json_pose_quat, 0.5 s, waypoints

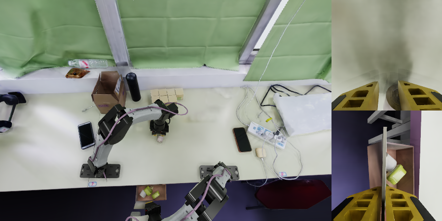R -157 51 21, 53 38 -76, 81 4 59, 4. L 205 12 21, -16 5 -99, -1 -100 -5, 22. Camera -139 -20 967, 47 -1 -88, 1 -100 1
{"right": {"position": [-0.157, 0.051, 0.021], "rotation": [0.085, 0.604, 0.717, 0.336], "gripper": 0.004}, "left": {"position": [0.205, 0.012, 0.021], "rotation": [0.025, -0.996, 0.005, 0.083], "gripper": 0.022}}

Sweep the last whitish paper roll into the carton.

{"right": {"position": [-0.157, 0.052, 0.021], "rotation": [0.084, 0.604, 0.716, 0.339], "gripper": 0.000}, "left": {"position": [0.124, 0.003, 0.029], "rotation": [0.004, -0.999, -0.008, 0.042]}}
